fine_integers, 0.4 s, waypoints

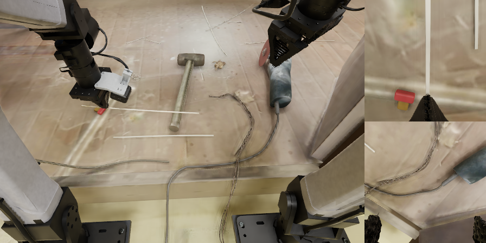R 286 -230 238, 17 9 -98, 60 -80 3, 79. L 326 201 72, 4 -3 -100, -98 20 -4, 2. Camera -78 -10 483, 63 0 -78, -4 -100 -3
28642,-22965,23816,-29359,-9897,-2959,7869,32634,20063,7245,-19803,24241,-660,171

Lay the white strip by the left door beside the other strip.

28161,-23421,24466,-29049,-9707,-3003,7989,28084,14850,8568,-20569,22344,-3069,0
